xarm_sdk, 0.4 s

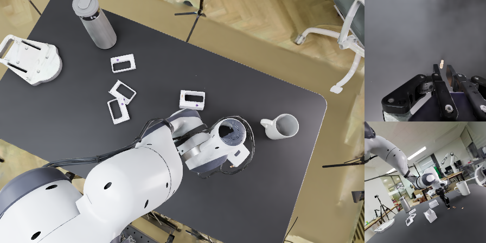R 541 -232 32, 0 -2 -100, 88 47 -1, 19. Camera 400 -163 964, 18 9 -98, 47 -88 0
arm.set_servo_cartesian([540.8, -232.3, 32.2, -179.4, 0.7, 118.2])
arm.set_gripper_position(186)

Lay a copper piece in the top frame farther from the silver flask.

arm.set_servo_cartesian([543.5, -231.4, 19.7, -180.0, -0.1, 115.2])
arm.set_gripper_position(193)
